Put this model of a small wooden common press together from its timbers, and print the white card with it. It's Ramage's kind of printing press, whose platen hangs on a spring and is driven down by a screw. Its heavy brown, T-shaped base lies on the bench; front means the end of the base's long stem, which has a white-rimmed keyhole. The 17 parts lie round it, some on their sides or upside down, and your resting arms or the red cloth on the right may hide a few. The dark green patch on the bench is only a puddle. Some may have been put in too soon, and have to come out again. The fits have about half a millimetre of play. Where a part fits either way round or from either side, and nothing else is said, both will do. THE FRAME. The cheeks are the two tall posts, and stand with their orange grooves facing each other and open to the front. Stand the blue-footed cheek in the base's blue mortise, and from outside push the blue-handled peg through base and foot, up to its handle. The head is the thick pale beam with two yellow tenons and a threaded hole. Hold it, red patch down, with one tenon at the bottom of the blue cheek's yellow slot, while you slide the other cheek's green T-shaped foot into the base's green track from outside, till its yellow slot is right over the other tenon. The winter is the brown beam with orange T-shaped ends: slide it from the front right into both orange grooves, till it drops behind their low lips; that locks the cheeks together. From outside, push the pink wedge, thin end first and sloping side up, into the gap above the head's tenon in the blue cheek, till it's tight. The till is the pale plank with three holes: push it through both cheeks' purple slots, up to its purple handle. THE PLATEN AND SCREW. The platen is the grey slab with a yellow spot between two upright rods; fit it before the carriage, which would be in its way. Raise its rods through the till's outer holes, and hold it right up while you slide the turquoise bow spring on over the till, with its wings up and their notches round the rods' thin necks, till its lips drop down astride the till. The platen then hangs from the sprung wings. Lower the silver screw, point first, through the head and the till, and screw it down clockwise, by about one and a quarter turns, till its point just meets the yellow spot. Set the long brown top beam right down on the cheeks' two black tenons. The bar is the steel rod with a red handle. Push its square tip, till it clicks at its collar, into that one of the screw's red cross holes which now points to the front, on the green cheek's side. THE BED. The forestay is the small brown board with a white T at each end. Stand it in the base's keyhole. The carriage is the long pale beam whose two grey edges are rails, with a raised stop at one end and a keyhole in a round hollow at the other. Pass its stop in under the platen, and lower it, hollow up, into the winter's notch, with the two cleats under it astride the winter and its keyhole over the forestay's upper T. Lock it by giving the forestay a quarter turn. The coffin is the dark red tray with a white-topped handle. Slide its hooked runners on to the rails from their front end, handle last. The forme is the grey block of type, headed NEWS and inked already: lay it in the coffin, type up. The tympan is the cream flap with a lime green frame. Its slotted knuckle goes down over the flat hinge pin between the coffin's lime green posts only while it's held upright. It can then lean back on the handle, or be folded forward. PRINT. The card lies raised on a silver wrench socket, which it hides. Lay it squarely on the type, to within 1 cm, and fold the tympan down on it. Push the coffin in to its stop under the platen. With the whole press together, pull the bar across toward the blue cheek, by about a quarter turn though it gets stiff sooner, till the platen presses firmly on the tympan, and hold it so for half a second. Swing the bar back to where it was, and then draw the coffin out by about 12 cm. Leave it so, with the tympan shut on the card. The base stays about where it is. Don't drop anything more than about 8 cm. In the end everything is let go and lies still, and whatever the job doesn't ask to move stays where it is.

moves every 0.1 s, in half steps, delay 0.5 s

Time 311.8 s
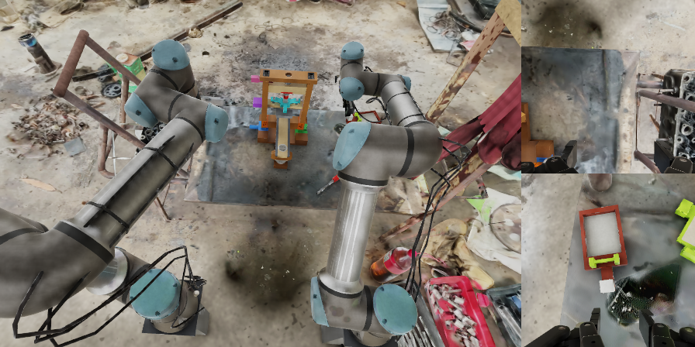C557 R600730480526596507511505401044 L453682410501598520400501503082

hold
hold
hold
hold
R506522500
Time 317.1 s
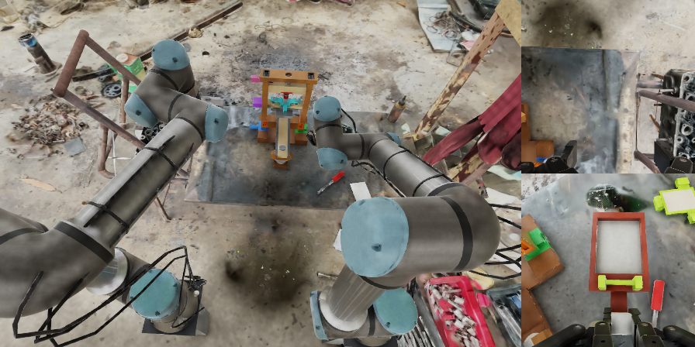C557 R559720410517595525581501441021 L453682410501598520400501503082

R373524390502440498490
R391524445502448498490
R405520490502456500490
R434516509502468500490
R457512514502480500490
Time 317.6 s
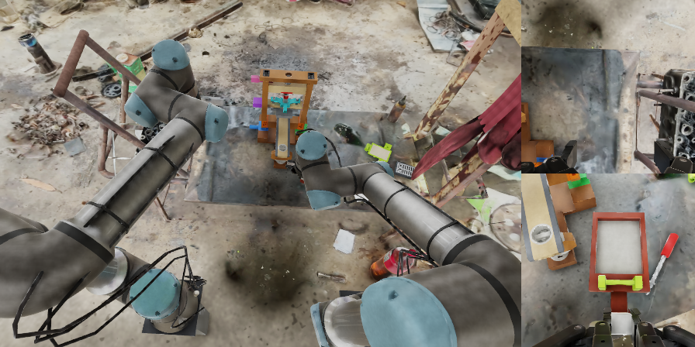C557 R538720383509595530595501468021 L453682410501598520400501503082

R476506511502488500490
R488504507
R494504502
R496504500
hold
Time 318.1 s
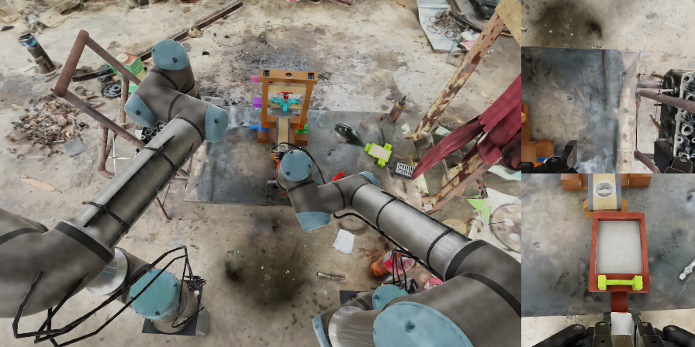C557 R524722377502594533600501491021 L453682410501598520400501503082

hold
hold
hold
hold
R502500502
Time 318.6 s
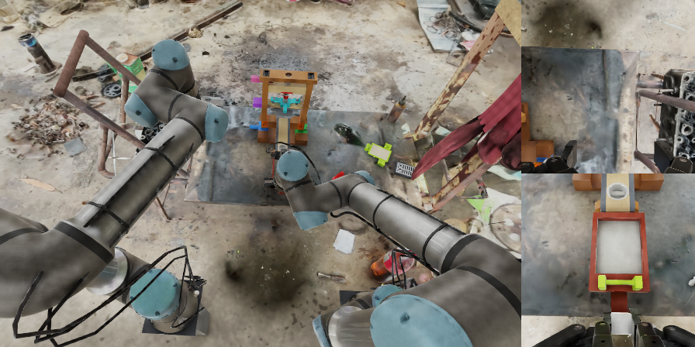C557 R523723378501594534600501494021 L453682410501598520400501503082

R502500504
R502500506
R502500508
R502500508
R502500508
R502500510
R500500510
R500500510
R500498510502500500490
R500498510
R500498510
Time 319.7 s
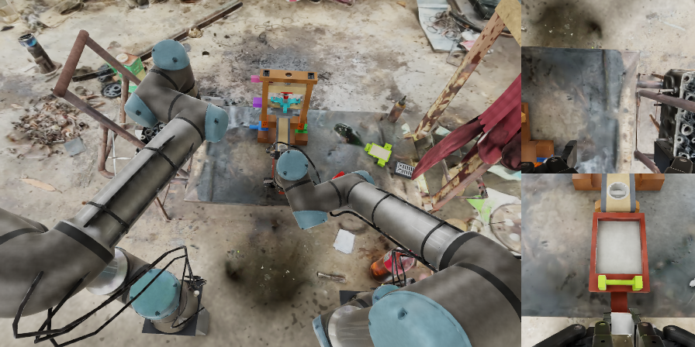C557 R523724379502594533600500494021 L453682410501598520400501503082

R502498510
R502498510
R502498510
R502498510
R500498510
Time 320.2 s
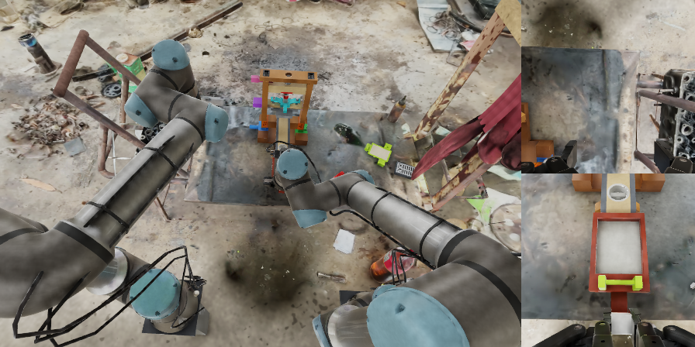C557 R523724380502594534600501494021 L453682410501598520400501503082

R500498510
R500498508
R500498508
R500498510
R500498508
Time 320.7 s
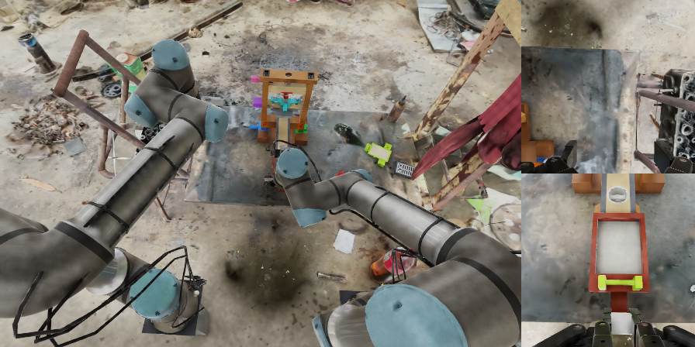C557 R523724381502594534600500494021 L453682410501598520400501503082

R500496510
R500496510
R500496508
R500500500
hold
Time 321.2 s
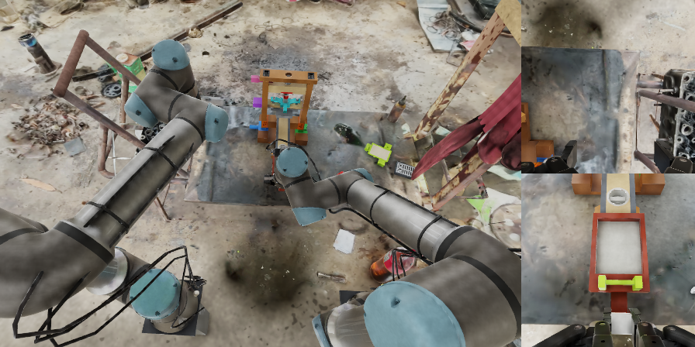C557 R523724382502594534600500494021 L453682410501598520400501503082

hold
R500498496
hold
hold
hold
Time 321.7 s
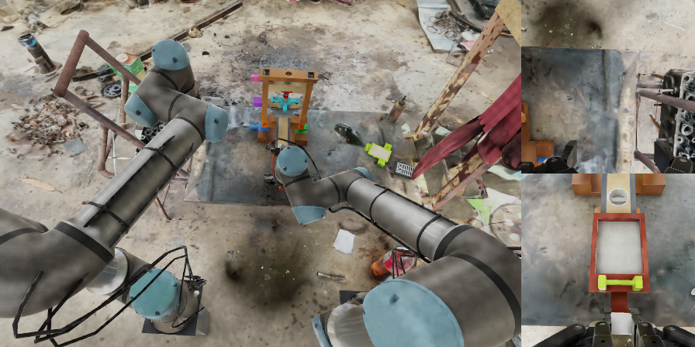C557 R523724383502594534600500494021 L453682410501598520400501503082

hold
hold
hold
hold
hold
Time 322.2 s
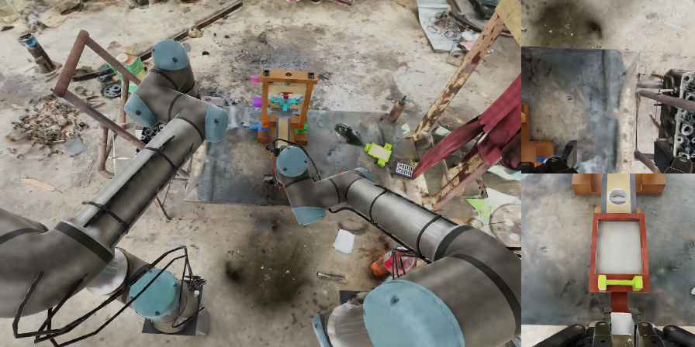C557 R523723382502594534600500494021 L453682410501598520400501503082

R500500502
R502500502
R502500504
R502500506
R500500508
R500500508
R498500508
R498500508
R498500510
R500500508
R500500510
R500500510
R500500508
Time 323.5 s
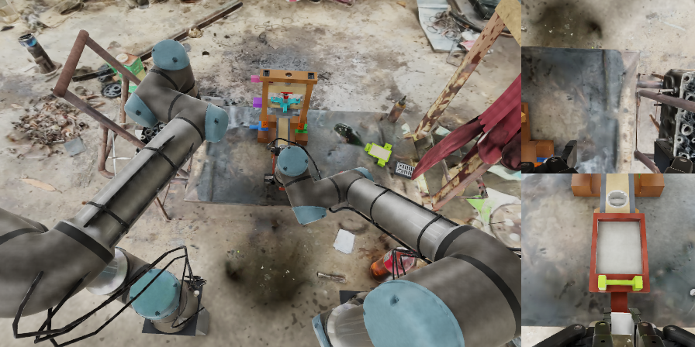C557 R523723383502594534600500494021 L453682410501598520400501503082

R498500508
R498500508
R498500508
R498500508
R500500506
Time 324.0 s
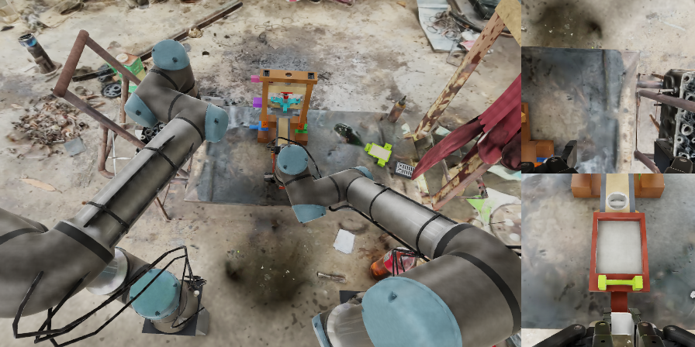C557 R523723384502594534600500494021 L453682410501598520400501503082

R500500504
hold
hold
R500500510
R501500518
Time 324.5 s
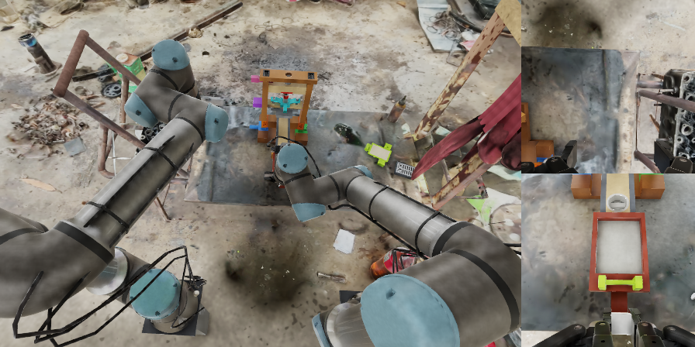C557 R523723385502594534600500494021 L453682410501598520400501503082

R501500524
R501500528
R501500530
R501500530
R501500532
R501500532
R501500532
R501500532
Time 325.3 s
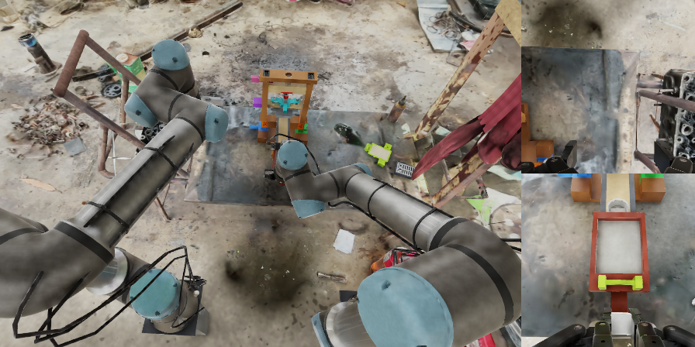C557 R524723388502594534600500494021 L453682410501598520400501503082

R501500532
R501498532
R501498532
R501500530
R501500530
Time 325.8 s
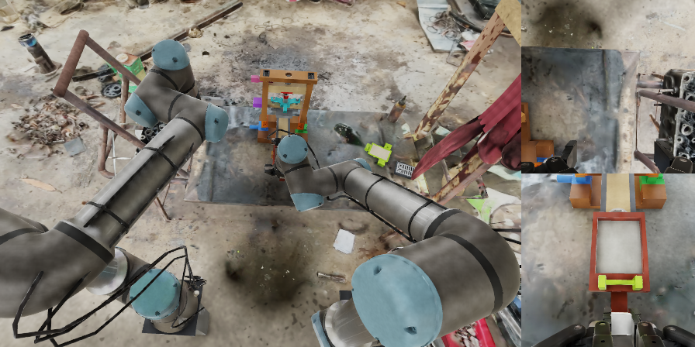C557 R524723393502594534600500494021 L453682410501598520400501503082

R501500530
R501500530
R501500532
R501500532
R501500532
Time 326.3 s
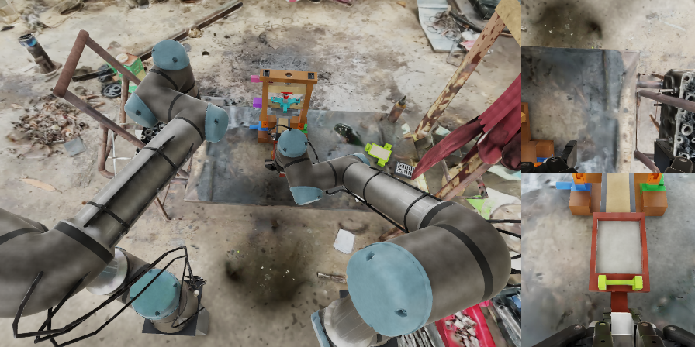C557 R524723398502594534600500494021 L453682410501598520400501503082

R501500530
R501500530
R501500522
R501500522
R501500520
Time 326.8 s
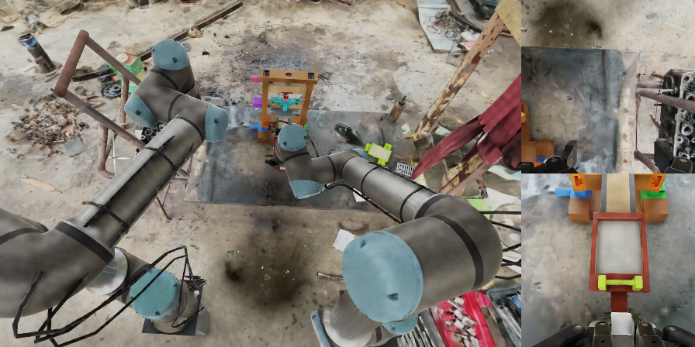C557 R524723403502594534600501494021 L453682410501598520400501503082

R501500518
R501500518
R501502518
R501502516
R501502516
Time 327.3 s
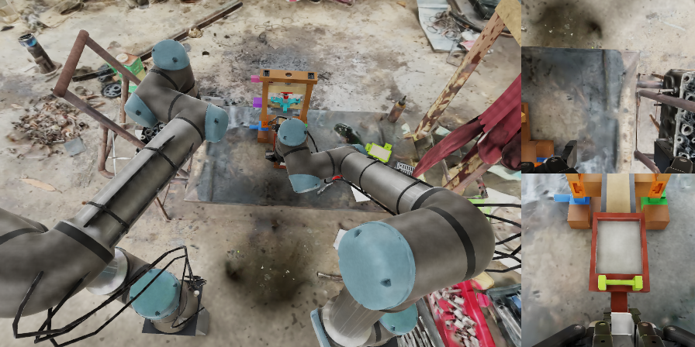C557 R525723407502594534600500494021 L453682410501598520400501503082

R501500514
R501500512
R500500510
R500500510
R500502508
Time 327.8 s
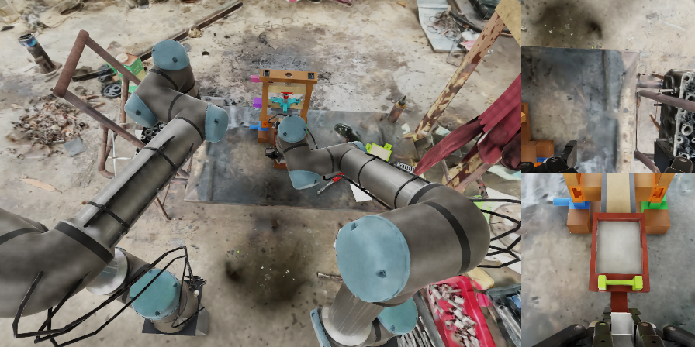C557 R525723409502594534600500494021 L453682410501598520400501503082

R500502508
R500502506500498498490
R500500506
R500500506
R500500506
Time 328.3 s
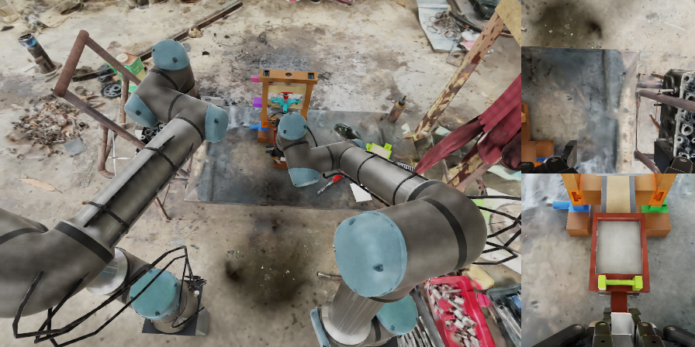C557 R525723411502594534600500494021 L453682410501598520400501503082

R498500508
R498500508
R500500508
R500502508
R500502506
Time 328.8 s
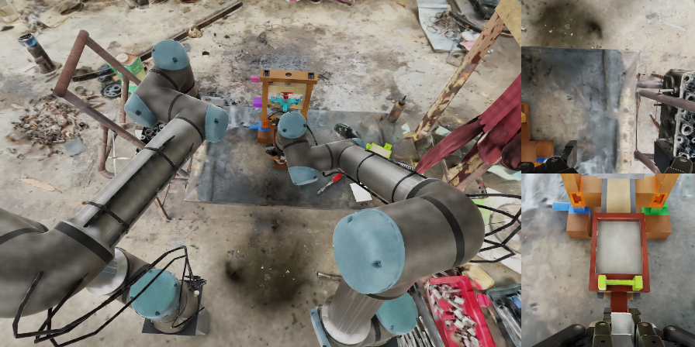C557 R525723412502594534600500495021 L453682410501598520400501503082

R500502504
hold
hold
hold
hold
